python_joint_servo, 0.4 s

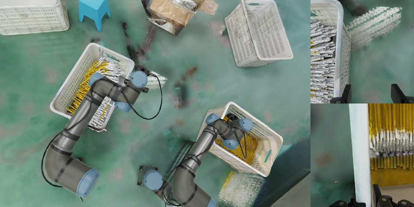R joints -122 -96 -90 -86 92 -8, 381 -663 283, 0 3 -100, -41 -91 -3, 13. L joints -111 -99 -70 -89 93 -8, 524 -51 425, 22 -5 -97, -22 -98 0, 59. Camera 142 21 1503, 27 -18 -95, 13 -97 22
right.servo_j([-2.129, -1.677, -1.574, -1.499, 1.611, -0.136])
right.gripper.move(0.013)
left.servo_j([-1.933, -1.730, -1.227, -1.550, 1.618, -0.148])
left.gripper.move(0.059)

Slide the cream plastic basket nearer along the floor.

right.servo_j([-2.109, -1.651, -1.596, -1.494, 1.614, -0.116])
right.gripper.move(0.000)
